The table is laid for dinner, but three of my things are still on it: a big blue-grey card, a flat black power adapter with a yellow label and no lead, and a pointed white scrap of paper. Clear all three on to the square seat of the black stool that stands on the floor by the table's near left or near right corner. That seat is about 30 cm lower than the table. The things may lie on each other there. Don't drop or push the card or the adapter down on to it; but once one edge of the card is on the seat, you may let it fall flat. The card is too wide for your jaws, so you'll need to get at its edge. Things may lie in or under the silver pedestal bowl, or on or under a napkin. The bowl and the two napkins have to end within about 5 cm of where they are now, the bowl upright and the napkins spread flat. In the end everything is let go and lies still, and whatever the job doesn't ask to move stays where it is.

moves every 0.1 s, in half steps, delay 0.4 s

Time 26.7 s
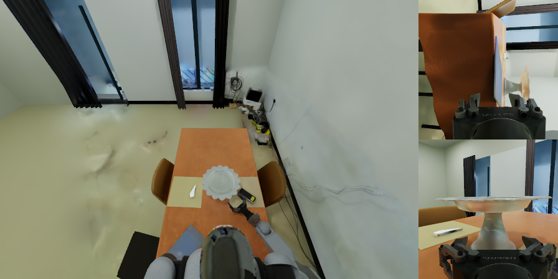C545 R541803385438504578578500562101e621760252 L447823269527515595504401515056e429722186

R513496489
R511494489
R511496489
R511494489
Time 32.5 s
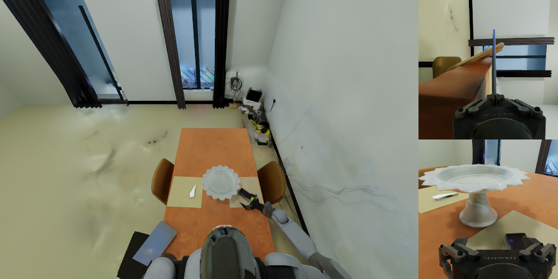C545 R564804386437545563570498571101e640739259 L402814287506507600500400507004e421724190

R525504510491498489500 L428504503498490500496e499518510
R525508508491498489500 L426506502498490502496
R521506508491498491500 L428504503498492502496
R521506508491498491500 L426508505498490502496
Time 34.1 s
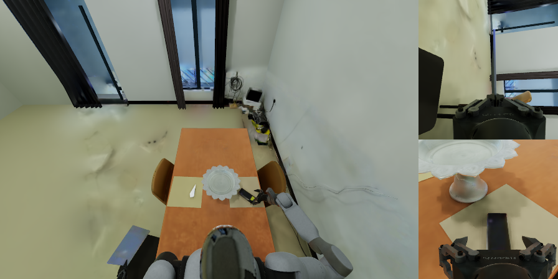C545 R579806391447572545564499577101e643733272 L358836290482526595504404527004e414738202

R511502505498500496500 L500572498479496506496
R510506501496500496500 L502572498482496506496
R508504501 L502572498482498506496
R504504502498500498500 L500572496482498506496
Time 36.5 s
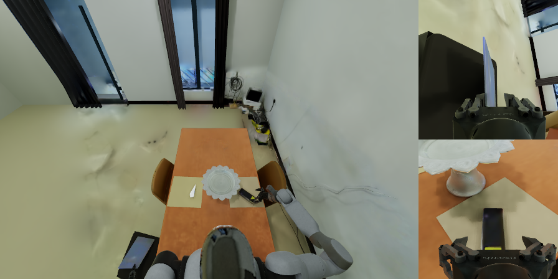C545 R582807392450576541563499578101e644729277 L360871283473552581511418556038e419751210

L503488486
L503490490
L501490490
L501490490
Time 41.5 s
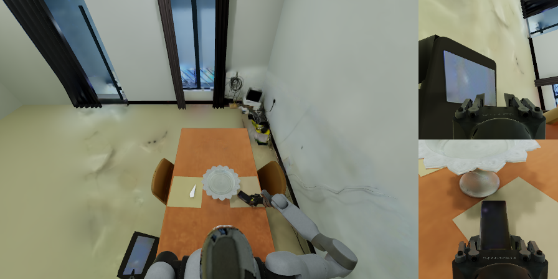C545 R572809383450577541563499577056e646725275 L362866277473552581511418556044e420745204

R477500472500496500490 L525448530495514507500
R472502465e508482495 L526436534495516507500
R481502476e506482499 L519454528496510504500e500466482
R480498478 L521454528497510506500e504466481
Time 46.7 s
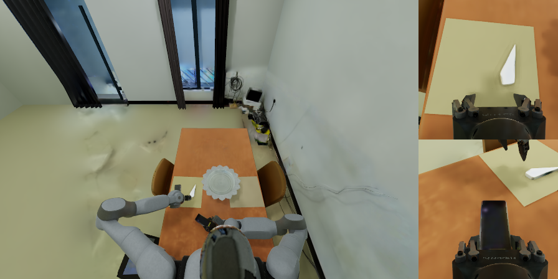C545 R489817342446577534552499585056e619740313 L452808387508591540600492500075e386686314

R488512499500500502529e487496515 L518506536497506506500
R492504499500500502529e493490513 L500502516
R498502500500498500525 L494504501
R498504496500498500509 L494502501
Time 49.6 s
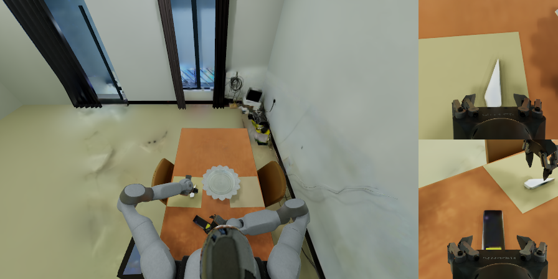C545 R491803338445577533552499586084e619719326 L462812401505594534599499488075e401686331

L496560504
L497558508500496500500
L497534506500496500460
L496510502500498502460
L498500502500500500460
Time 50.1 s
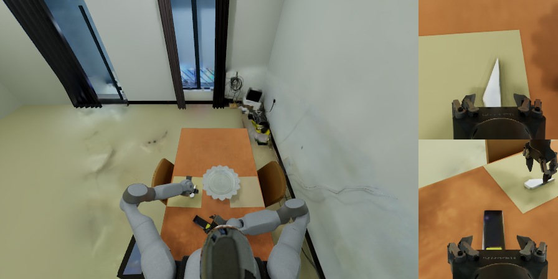C545 R491802338445577533551500586084e619719326 L463817402505594534599499488075e403688333

L500500500500500500460e496508496
L500500500500500500466
L500500498500500500466
L500500498500500500466
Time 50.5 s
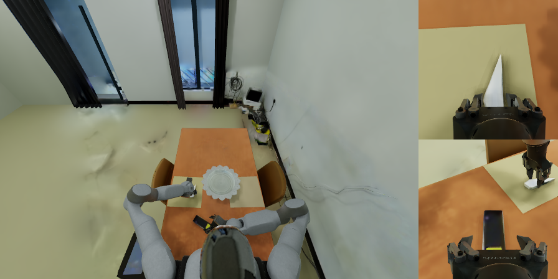C545 R491802338445577533551500586084e619719326 L462823403504594534600499490040e405692335

L487460487
L473420477
L460412460
L450430439
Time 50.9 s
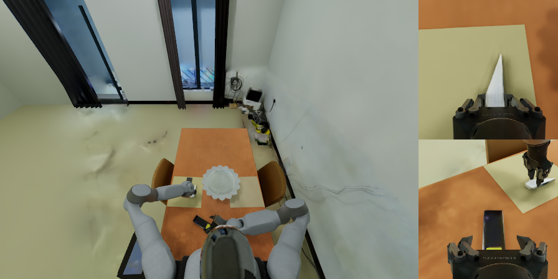C545 R491802338445577533551500586084e619719326 L462823403504594534600499490034e404692333

L467468453e453492449
L496492482e484506484
L508498497
hold
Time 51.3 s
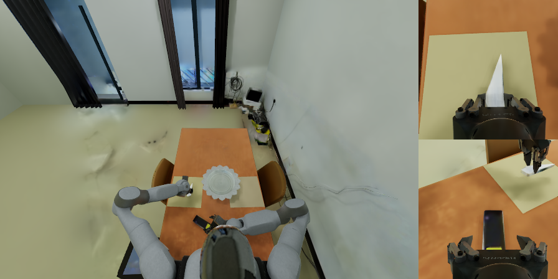C545 R491802338445577533551500586084e619719326 L455809398504594535600499491034e396685326

hold
R520500502 L481500476
R541498504 L463502452
R551500505 L460504442
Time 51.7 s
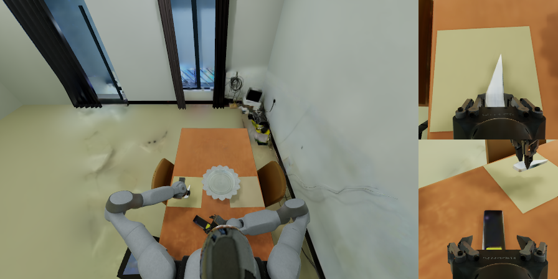C545 R491802338445577533551500586084e620718325 L452806394504594534600499490034e389684319

R551498505 L464502443
R553498503 L462502444
R551500505e537464472 L464502443
R551500503e535464470 L466500443
R553498505 L464500441
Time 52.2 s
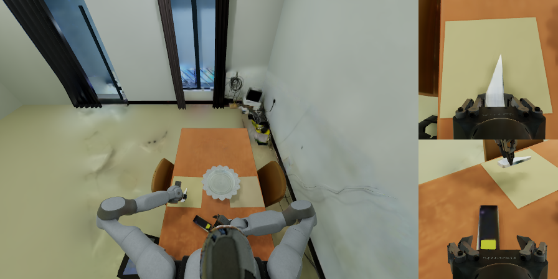C545 R498802338445577533551500586084e626715322 L445807385504594534600499491034e384685311

R551498505 L466502443
R549498505 L466502443
R551500505 L464502441
R549500505 L466502443
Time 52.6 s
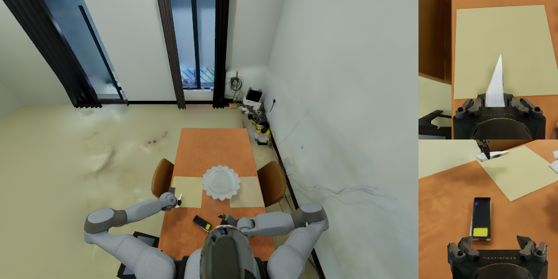C545 R508802339445577533551500586084e633709315 L436807374504594534600499491034e376686298

R549500505 L468502445
R549498503 L464500445
R547498505 L464502445
R545498504 L464500447
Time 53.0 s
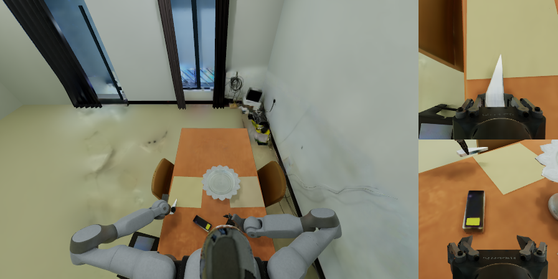C545 R517801339445577533551500586084e640704306 L427807362504594534600500491034e371690280

R545498506 L463500448
R545500506 L464500447e510496423
R543500508 L464500447e511478433
R543500506 L460500446
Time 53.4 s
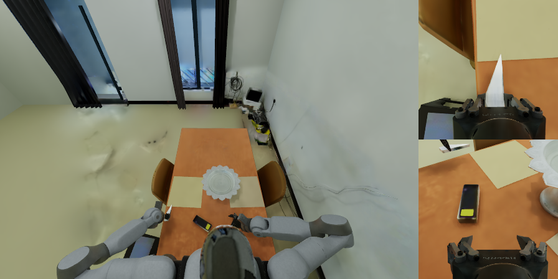C545 R526801340445577533551500586084e646700297 L419808351504594534600499490034e369695261

R543500506 L460502446
R541502506 L462502446e515460448
R541502506 L458500446e516444458
R539500506 L458502446
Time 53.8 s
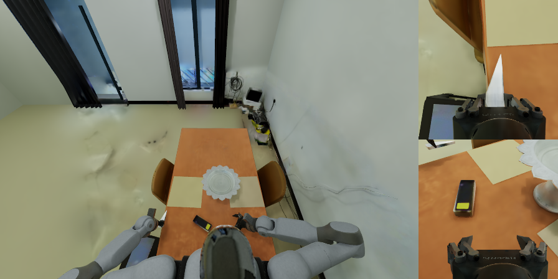C545 R535800340445577533551500586084e650697287 L410808339504594534600499490034e372694242

R539500506 L459508448
R539500506 L456514446e512446483
R537500504 L457518448e508440499
R535500505 L459528450
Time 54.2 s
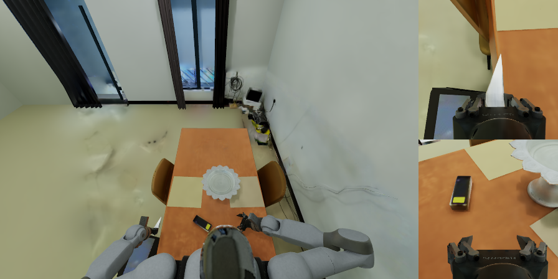C545 R541800340445577533551500586084e652695280 L403809329505594534599499490034e375688232

R535500505 L461538452
R535502505 L463542452
R533502505 L468550459e489490529
R532500503 L472560467e482498544
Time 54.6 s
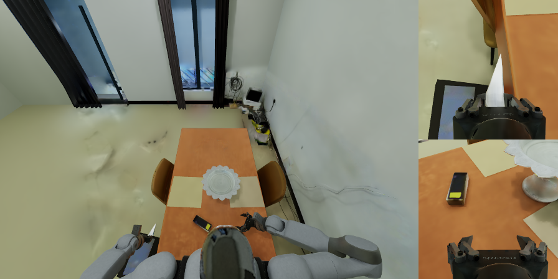C545 R548800341445577533551500586084e653694273 L395811319505594535599499490034e378679228

R531500505 L476562466
R529500505 L477564472
R529500505 L482568480
R527500505 L485566487
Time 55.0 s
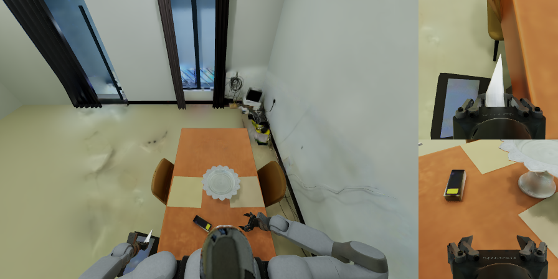C545 R554800341445577533551500586084e653694266 L388822310505594535599498490034e376678231

R527500505 L485568487
R527498505 L485570487
R525498506 L486566485
R523500506 L484568485e488534604
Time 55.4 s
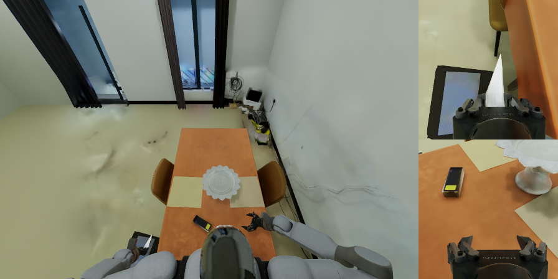C545 R558800341445577533551500586084e653694262 L386834306505594534599498490034e373681240

R522500504 L485570487e496542617
R522500504 L484568484
R521500504 L482568484
R520500502 L485570487
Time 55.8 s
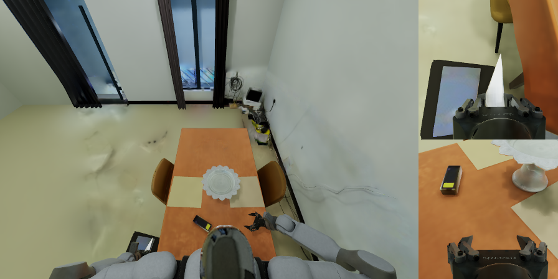C545 R562800342445577533551500586084e653693259 L384849305505593535600498491034e370690259

R518500502 L486568485e524566580
R517500504 L484568485e527570564
R517498504 L484570485
R516498502 L485566487
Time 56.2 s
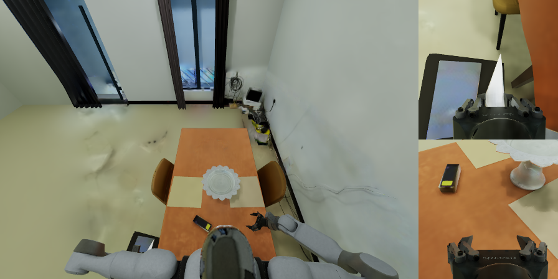C545 R565800342445577533551500586084e653693257 L383862303505594535600498491034e370699277

R514500503 L485566495
R512500503 L485570495
R512500503 L485566495e523566490
R512500503 L485564495e522564480
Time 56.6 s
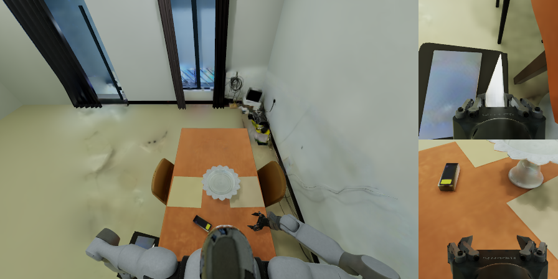C545 R568799342445577533551500586084e653693255 L381877300505594534600498491034e377716290

R512500503 L483568496
R510500503 L490550499
R508500503 L490542501
R506500501 L488546503
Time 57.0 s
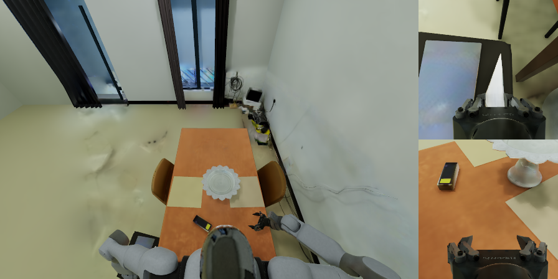C545 R569799342445577533551500586084e653693254 L380890298505594534600498491034e382728291

R506500501 L496530502500502502522e512528481
R506500501 L492506505500502502522e499504486
R504500502 L490498503500498502519
L498500500500498500506
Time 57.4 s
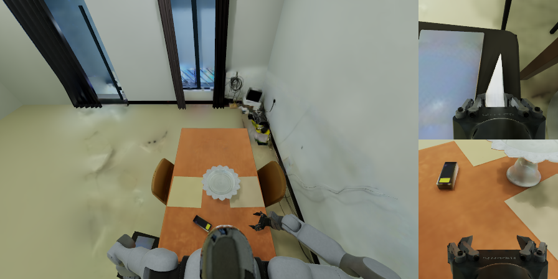C545 R570799342445577533551500586084e653693253 L379900297505594534600498491034e387738289

hold
hold
hold
L499472494
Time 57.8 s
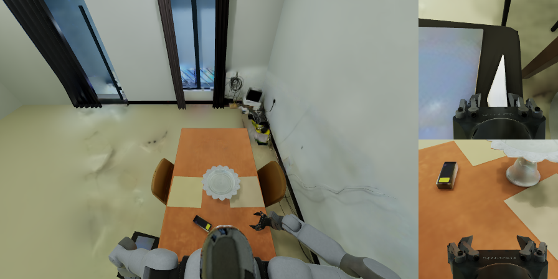C545 R571799342445577533551500586084e653693253 L378903298504594534599499490054e388741287

L499446490
L499440488
L511466491
L512474495
L506470495e478468484
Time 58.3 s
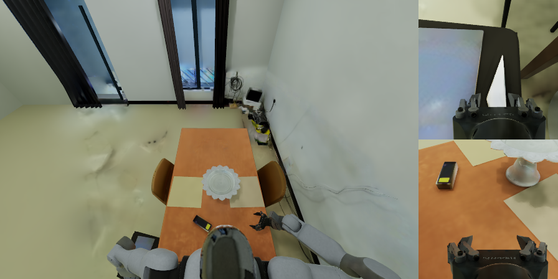C545 R571799342445577533551500586084e653693253 L377897297503594534600500490054e385737287

L497470494e478466480
L501476494
L506482497
L502484500
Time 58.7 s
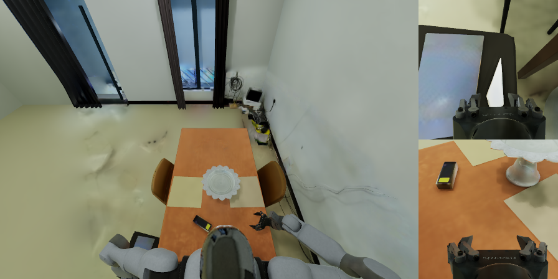C545 R571799342445577533551500586084e653693253 L378890296504594534599499490054e381729287

L502484498
L500484496
L500486498
L500490498
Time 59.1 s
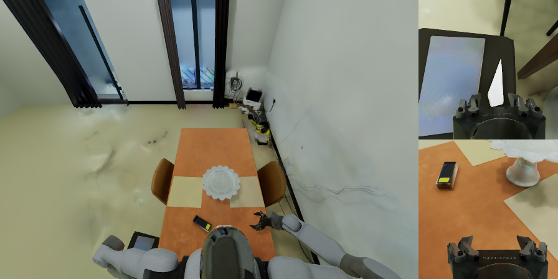C545 R571799342445577533551500586084e653693253 L378886295504594534600499491054e378724285

L500494498e495494488
L500498498e497498488
hold
hold
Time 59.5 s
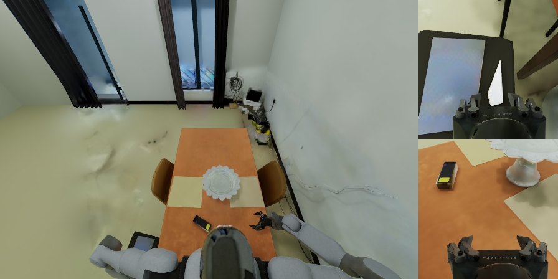C545 R571799342445577533551500586084e653693253 L378884294504594534600499491054e377722284

hold
hold
L504452504498494500540
L509404505498488498540
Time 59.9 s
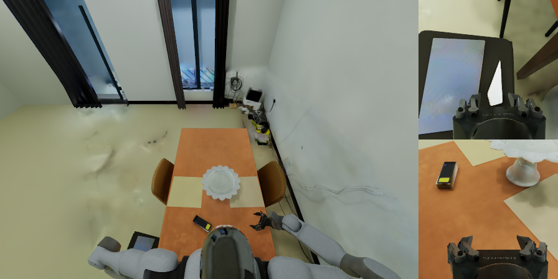C545 R571799342445577533551500586084e653693253 L378883294504594534600499491054e376720283

L519382508498484496532
L533384505495486494513
L534384515497486494500
L530384515499484494500
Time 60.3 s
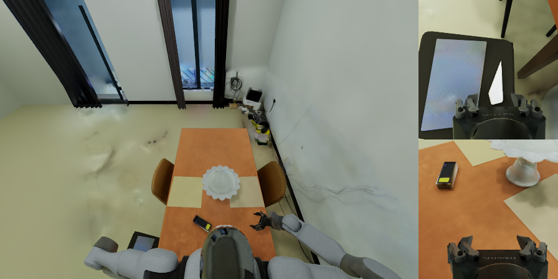C545 R571799342445577533551500586084e653693253 L377877294502594533600500493075e374714280

L530382515499484494500
L527382513497486494500
L534384519497486494500e526404441
L538386522498484496500e531408453
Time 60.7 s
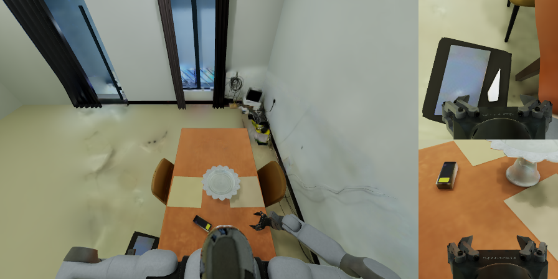C545 R571799342445577533551500586084e653693253 L379849295500596529600498506097e370686264

L557396524496482496500
L570402531495478494500
L578432536497482492500
L574458537500486496500
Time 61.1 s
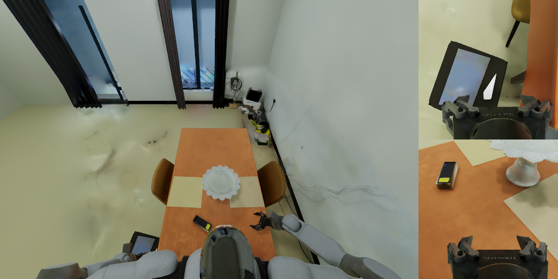C545 R571799342445577533551500586084e653693253 L382828296499596527599497516097e373669250

L546482521500492498500
L551492523500494496500
L555496525496488496500
L574494535497488494500
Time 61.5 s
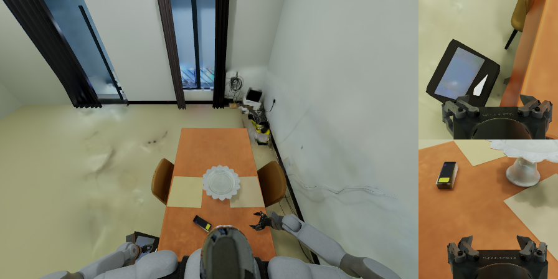C545 R571799342445577533551500586084e653693253 L395811302497597522594496533097e378660242

L572496533498486496500
L572496533498486496500e478546544
L574494533498488496500e479550548
L570496531496488496500
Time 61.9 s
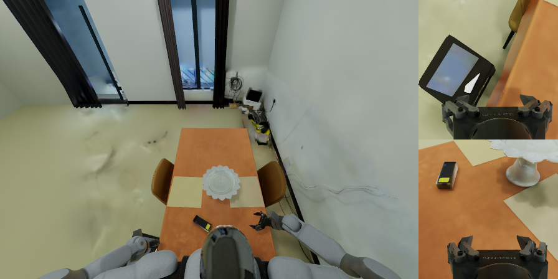C545 R571799342445577533551500586084e653693253 L404810306497598520592495539097e376664244

L570496533498488496500
L568494535498486498500
L570494531496486496500
L570494533498488496500
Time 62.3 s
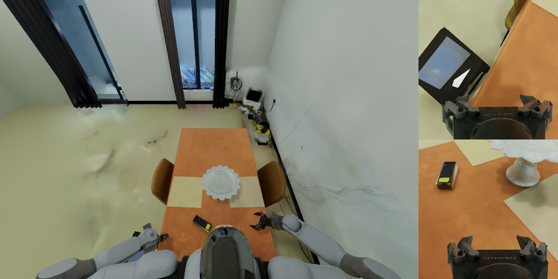C545 R571799342445577533551500586084e653693253 L420809312497599516587495550097e371676254

L566496534498486496500
L568496533498486496500
L564496536498486498500
L566496534498486498500
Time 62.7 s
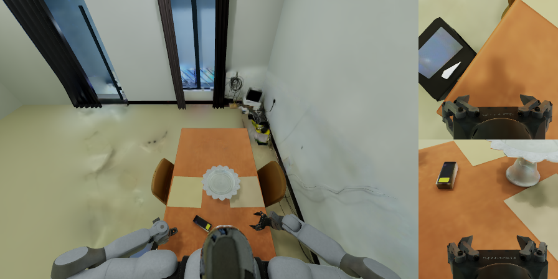C545 R571799342445577533551500586084e653693253 L433809318497599513581495559097e369690266

L566496534498486496500
L566496532496486496500
L562496534496486498500
L564496534498486498500e539560562
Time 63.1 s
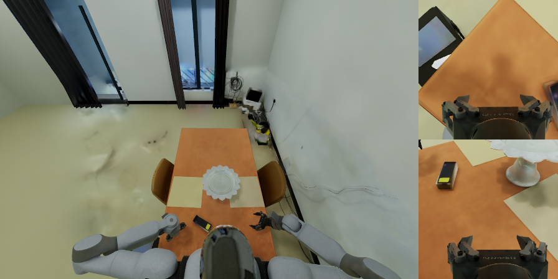C545 R571799342445577533551500586084e653693253 L445808323497599510575496566097e371701279

L564498534498484496500e542556558
L566500532496484496500
L562498532496484498500
L536498522498492498500
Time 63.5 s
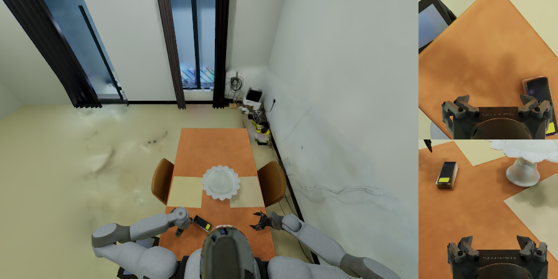C545 R571799342445577533551500586084e653693253 L459807329498600507568496573097e377713293

L532498519498492498500
L538498518498490498500
L542496520498492498500
L519498512
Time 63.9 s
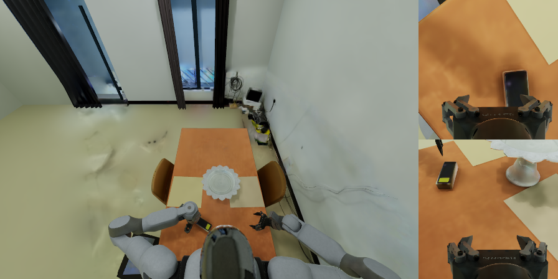C545 R571799342445577533551500586084e653693253 L472807335499600504560497580097e387723306

L517498512498494500500
L519500510498494500500e517496524
L521500510500496498500e514494523
L515500509
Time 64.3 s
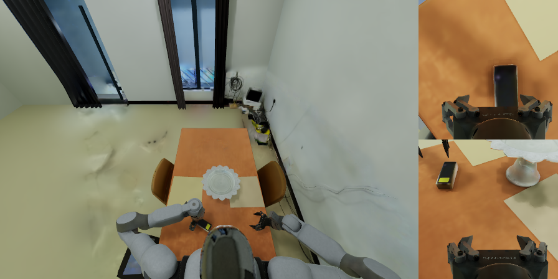C545 R571799342445577533551500586084e653693253 L478806338500600503556498583097e391726311

L515500507498496500500
L515500507
L513500507500496500500
L513500507
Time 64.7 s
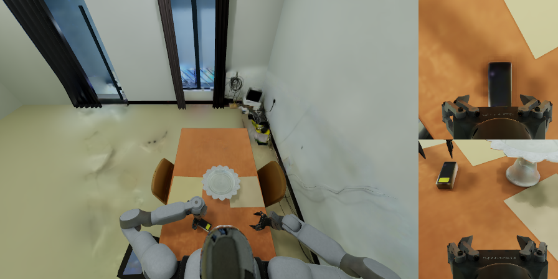C545 R571799342445577533551500586084e653693253 L482806340500600502553498585097e394726315

L507500505
hold
hold
hold
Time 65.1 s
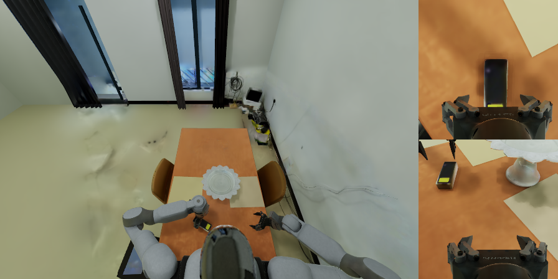C545 R571799342445577533551500586084e653693253 L485806341500600501551499586097e396727317

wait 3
L500522500
L500544500
L500556498
L500556500498502500500
L500556502
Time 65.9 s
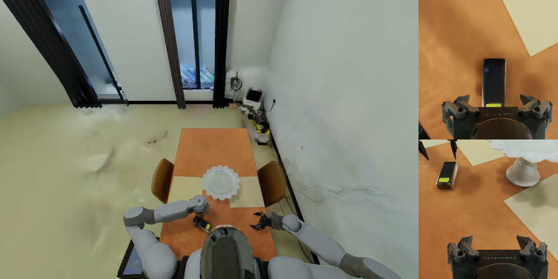C545 R571799342445577533551500586084e653693253 L485807342500600502550498586097e397727318

L500556502
L500532500500500500460
L500510498500500500460e501514490
L502500500500502498460e501510492
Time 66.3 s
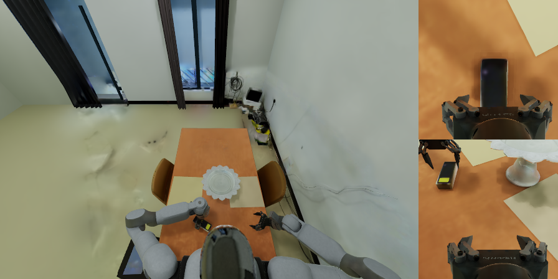C545 R571799342445577533551500586084e653693253 L485818342500600501551499586097e398731316

L504500496498502498460
L502500500500500500460
L502500502500500500460
L502500500500500500460
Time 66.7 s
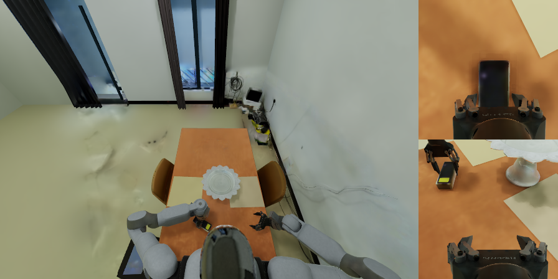C545 R571799342445577533551500586084e653693253 L485823342500600501552499586056e399734315

hold
L483462494500506500490
L467422489500510500490
L444414488502518498490
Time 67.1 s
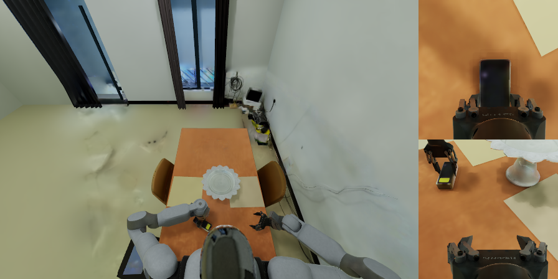C545 R571799342445577533551500586084e653693253 L485823342500600501552499586056e397733314

L430426481502524498490
L452460485500514500490
L490484499
L504496500
hold
